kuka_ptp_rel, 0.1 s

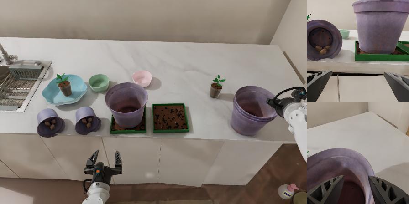R joints -53 -19 61 -78 94 32 -24, 588 -548 222, 80 -22 -56, -36 -92 -15, 34. L joints 109 -90 -88 -103 0 0 0, 462 174 41, 99 -3 -16, -3 -100 1, 76. Camera 3 1 877, 67 -3 -74, -3 -100 2

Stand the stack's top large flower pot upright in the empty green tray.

R: PTP_REL {A1 -0.01, A2 0.10, A3 0.00, A4 0.50, A5 -0.18, A6 0.04, A7 0.72}
R: GRIP(38.2)
